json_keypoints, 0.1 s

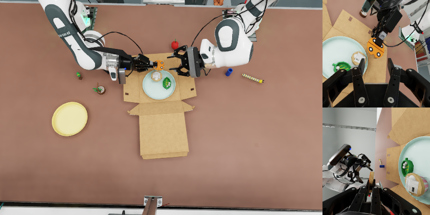R 362 -13 157, 0 99 -15, 0 -15 -99, 10. L 361 64 174, -18 -84 -50, -77 -20 61, 53. Camera 838 29 927, -32 -1 -95, -2 100 0
{"right": {"points": [362.2, -131.2, 174.8, 361.9, -10.3, 171.7, 362.0, -14.9, 141.6]}, "left": {"points": [382.3, 165.2, 234.9, 332.8, 56.5, 196.6, 388.7, 71.2, 152.2]}}

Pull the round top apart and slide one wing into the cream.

{"right": {"points": [357.3, -149.8, 149.7, 358.8, -29.9, 160.4, 358.9, -29.8, 140.4]}, "left": {"points": [386.4, 166.1, 214.9, 340.4, 51.4, 195.6, 384.9, 63.9, 142.8]}}
